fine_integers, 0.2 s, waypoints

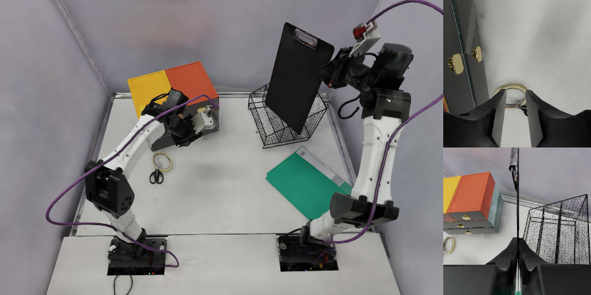R 402 -289 485, 88 44 -20, 40 -89 -20, 2. L 355 129 193, 27 -38 -89, -94 -30 -15, 23. Camera -162 9 970, 53 -1 -85, -2 -100 0
40159,-28915,48456,-21419,-2825,-16622,201,35498,12855,19273,23306,-17589,6814,2321

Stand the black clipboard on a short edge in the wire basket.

44658,-35206,52638,-21340,-2039,-20046,0,35532,12777,19175,23358,-17590,6724,2394
